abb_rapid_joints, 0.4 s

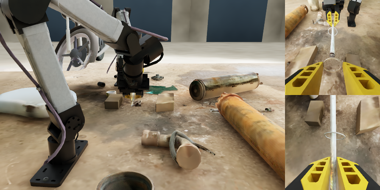R joints 44 75 45 -34 -31 -45, 144 -169 102, -10 64 -77, 99 12 -3, 10. L joints -67 76 34 13 14 7, 115 62 143, 11 -88 -45, -99 -13 0, 37. Camera 251 -934 330, -9 95 -28, 100 10 0
T_ROB_R: MoveAbsJ [44.5,74.6,44.7,-34.3,-31.0,-44.7], vmax, fine, tool0;
T_ROB_R: g_MoveTo 10.2;
T_ROB_L: MoveAbsJ [-67.1,75.7,34.2,13.2,14.2,7.2], vmax, fine, tool0;
T_ROB_L: g_MoveTo 37.4;

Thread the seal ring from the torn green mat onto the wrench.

T_ROB_R: g_MoveTo 0.0;
T_ROB_L: MoveAbsJ [-67.5,81.2,37.0,15.4,14.8,7.5], vmax, fine, tool0;
T_ROB_L: g_MoveTo 30.6;
